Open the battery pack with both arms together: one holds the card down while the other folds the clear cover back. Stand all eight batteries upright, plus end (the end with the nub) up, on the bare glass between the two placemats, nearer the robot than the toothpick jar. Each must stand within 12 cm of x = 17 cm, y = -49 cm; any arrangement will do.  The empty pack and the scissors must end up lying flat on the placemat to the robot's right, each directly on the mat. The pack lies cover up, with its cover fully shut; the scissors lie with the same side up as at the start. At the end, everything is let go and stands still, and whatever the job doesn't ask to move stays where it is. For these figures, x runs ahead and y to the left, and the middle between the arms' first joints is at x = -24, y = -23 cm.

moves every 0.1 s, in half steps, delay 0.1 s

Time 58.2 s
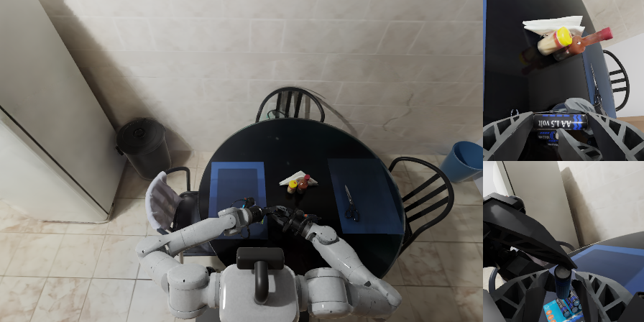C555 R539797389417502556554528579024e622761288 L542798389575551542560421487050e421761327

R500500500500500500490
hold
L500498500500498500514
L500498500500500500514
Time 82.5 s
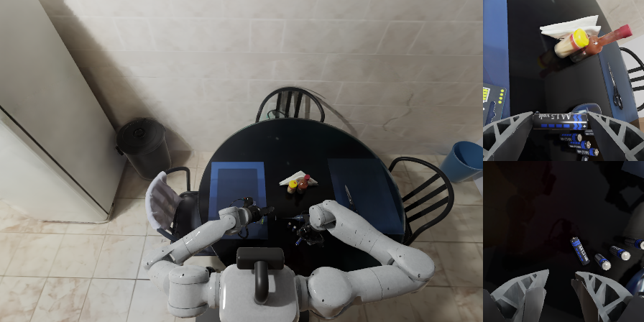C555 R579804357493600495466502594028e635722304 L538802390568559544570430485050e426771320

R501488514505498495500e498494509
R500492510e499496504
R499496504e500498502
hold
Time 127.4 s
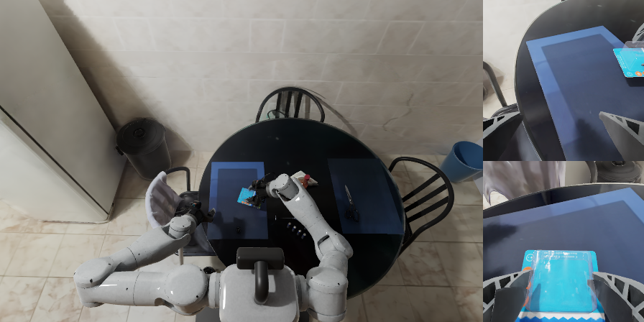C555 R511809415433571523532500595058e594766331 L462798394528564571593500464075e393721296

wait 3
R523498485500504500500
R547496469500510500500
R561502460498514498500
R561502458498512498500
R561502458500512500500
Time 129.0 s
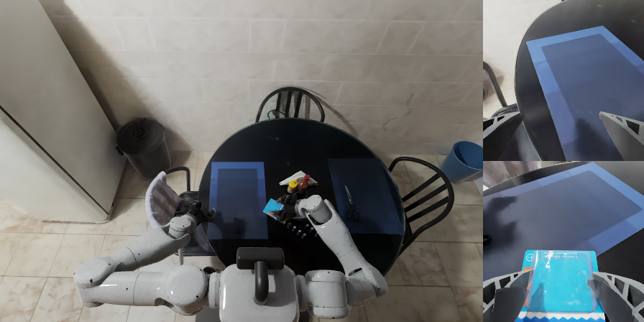C555 R543805396440570538553500585058e616766302 L462798394528564571593500464075e393721296

R569506477498516498500e532470448
R570506483498518498500e529470453
R573506486498516498500
R571508489498516500500
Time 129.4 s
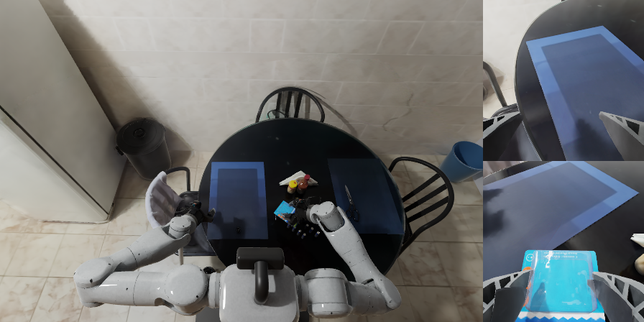C555 R557804392445570545562499578058e622761291 L462798394528564571593500464075e393721296

R574508494500518498500
R574510494498520498500
R572508495498518498500
R572508495498518498500
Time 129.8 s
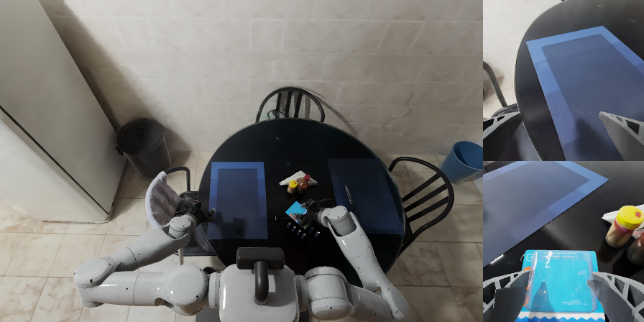C555 R573804392451570552573499569058e625757283 L462798394528564571593500464075e393721296

R574508494498518500500
R574508494498518500500
R574508494498520500500
R573508497498520500500
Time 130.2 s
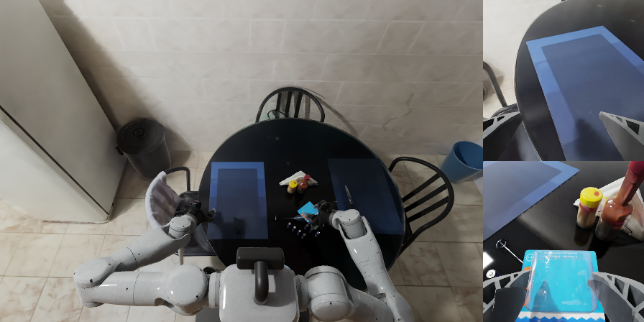C555 R588804391458570557580500559058e625755277 L462798394528564571593500464075e393721296

R573508497498518500500e504488481
R573508499498518500500e505488485
R576512500498518498500
R574512502500518498500
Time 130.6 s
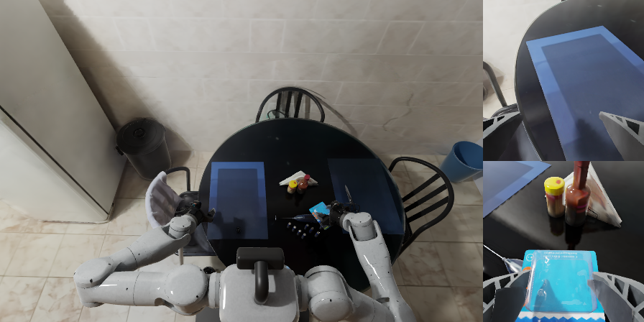C555 R602805392465570562587500549058e625754274 L462798394528564571593500464075e393721296

R573512505500518500500
R573512507498518500500
R573512509498518500500
R572508513500518500500
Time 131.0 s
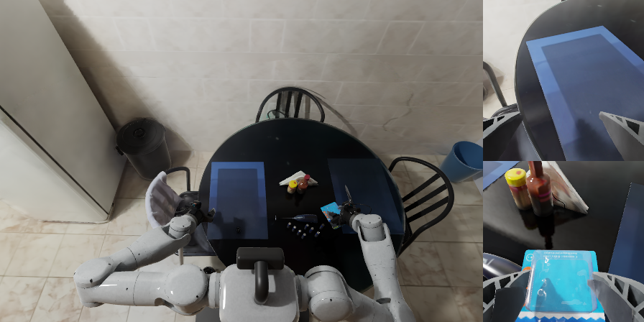C555 R616807393473571566593500538058e625754273 L462798394528564571593500464075e393721296

R571510515500516500500
R571510517500516500500
R569512516500516498500
R569512516500516498500
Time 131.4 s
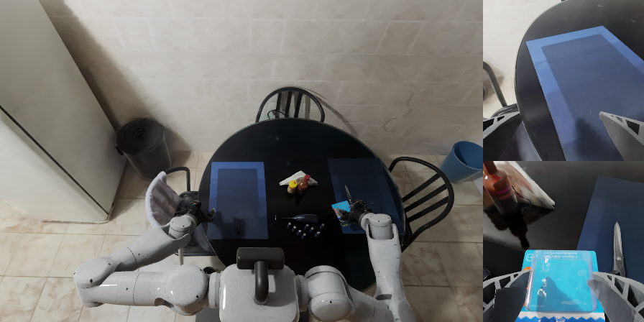C555 R629808396480570568596500528058e625755276 L462798394528564571593500464075e393721296

R569512518498516500500
R569512518500516500500
R569512518500516500500
R569514516498516500500
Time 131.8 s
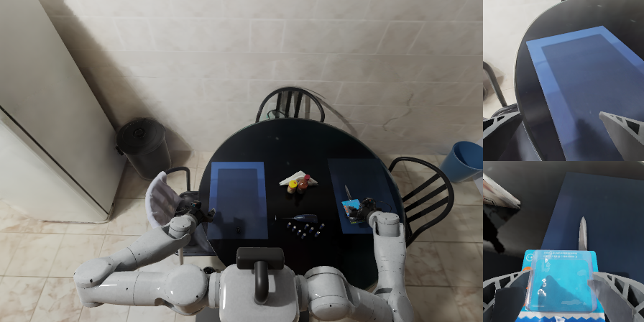C555 R644811400489570570599500516058e626755281 L462798394528564571593500464075e393721296

R569510518500516500500
R569510518500516500500
R569512518500516500500
R569512518500516500500
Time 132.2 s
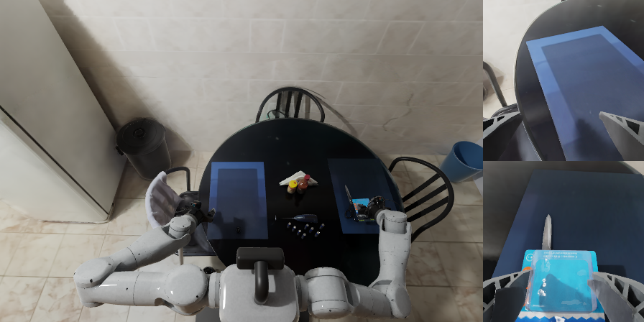C555 R658813403496571571600500505058e626755288 L462798394528564571593500464075e393721296

R567512518500516500500
R562524513500514500500
R551534509500510500500
R531528503498506500500
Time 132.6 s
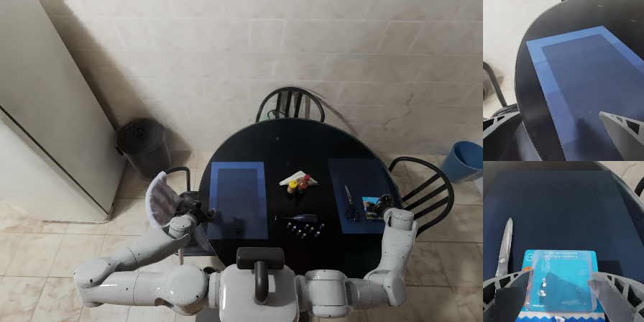C555 R672816406504570571600499495058e626755297 L462798394528564571593500464075e393721296

R521526502498504502500
R520528500500504500500
R518530498
R514524499
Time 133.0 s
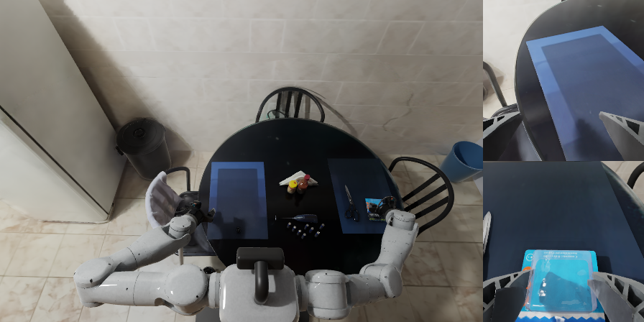C555 R677821407506570571600500492058e624755303 L462798394528564571593500464075e393721296

R512520499498504502500
R506512499
R500512500
R498514498
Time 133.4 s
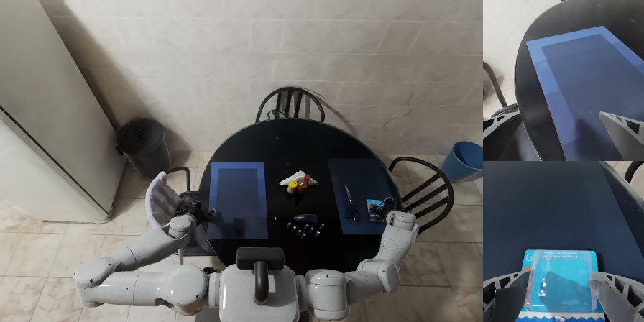C555 R679824407507570571600500490058e623755307 L462798394528564571593500464075e393721296

R498516498
R500516498
R500516498
R498516498
